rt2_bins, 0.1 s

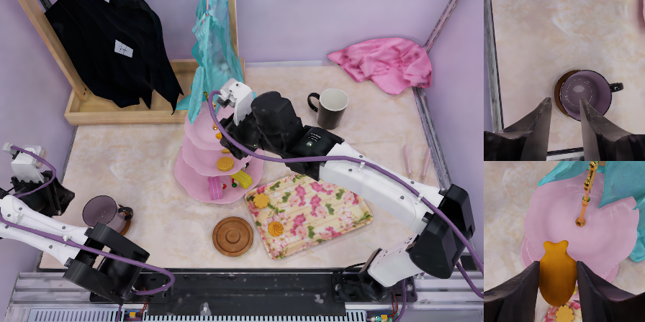R 285 41 270, 56 72 -42, 78 -62 -2, 38. L 175 432 206, 79 -13 -60, -11 -99 8, 29. Camera -180 -23 954, 50 4 -86, 1 -100 -5

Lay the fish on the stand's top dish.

0 129 129 128 128 128 128 255 128 128 128 128 128 128 169
